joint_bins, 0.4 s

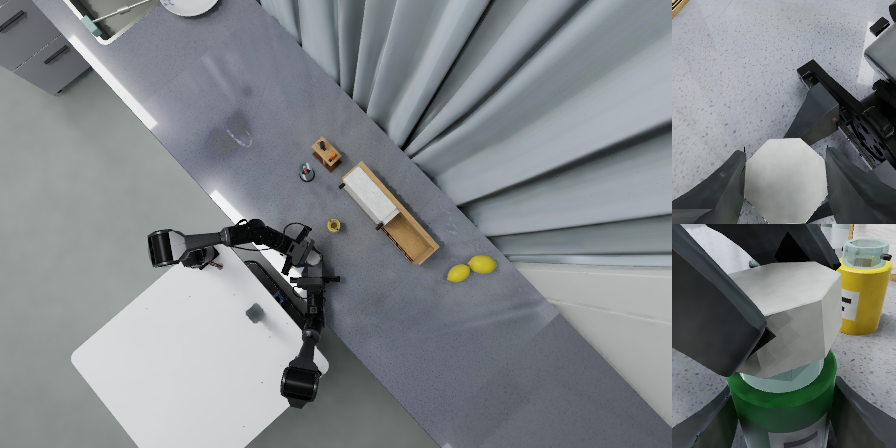R joints 38 101 -32 -14 -52 10, 303 -6 31, 63 74 -23, 76 -65 0, 44. L joints -29 89 -62 -54 38 72, 304 -1 93, 28 -72 -63, -93 -37 1, 43. Camera 358 -55 1299, 6 7 -100, 75 -66 0

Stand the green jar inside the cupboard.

128 128 128 128 128 128 0 124 132 124 144 128 113 0
